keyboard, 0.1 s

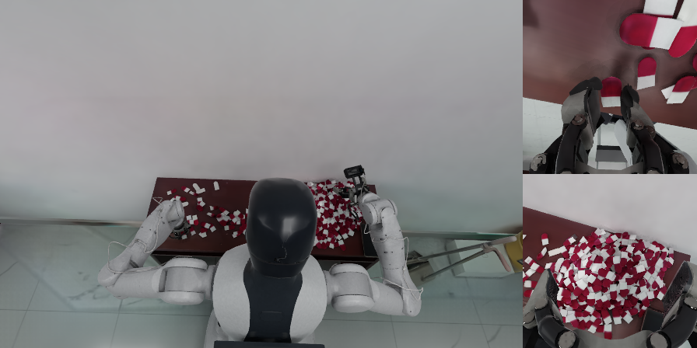R 394 1088 633, -21 57 79, 96 -3 27, 120. L -341 1372 514, 1 100 0, 95 -1 32, 20. Camera 1403, 2 85 53, 100 -3 0

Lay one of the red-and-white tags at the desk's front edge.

L> a17 f2 s10 e6 x14
